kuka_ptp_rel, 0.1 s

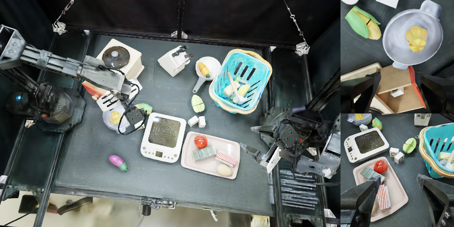R joints 74 -23 50 -55 91 124, -92 -258 192, 49 71 -50, 82 -57 -1, 60. L joints -4 -4 23 10 82 41, 25 197 135, 19 20 -96, -67 75 2, 50. Camera -299 -10 877, 36 2 -93, 9 -100 2

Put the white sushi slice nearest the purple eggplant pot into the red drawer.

R: GRIP(61.2)
L: PTP_REL {A1 -0.04, A2 1.01, A3 -0.46, A4 -1.12, A5 -1.19, A6 -3.63}
L: GRIP(50.1)
